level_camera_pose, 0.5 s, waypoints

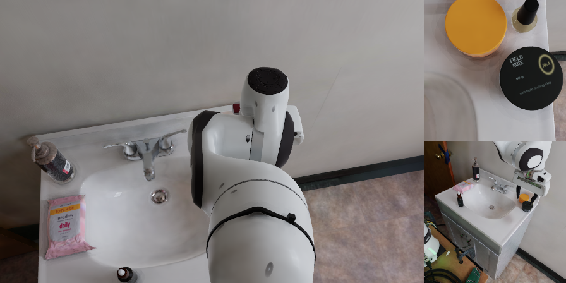R 98 831 375, 2 100 2, 99 -2 11, 84. Camera 949, 0 89 45, 100 0 0
R524708344502600502599498511084

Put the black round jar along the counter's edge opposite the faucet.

R526707349500600500599500516085
